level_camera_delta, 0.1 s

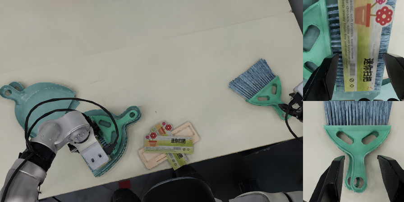R 385 873 246, -42 77 49, 76 0 65, 43. L -168 866 125, 2 99 -10, -82 -4 -56, 56. Camera 937, 0 96 27, 100 0 0

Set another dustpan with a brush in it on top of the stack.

R500500500500500500501 L499500499500499500505
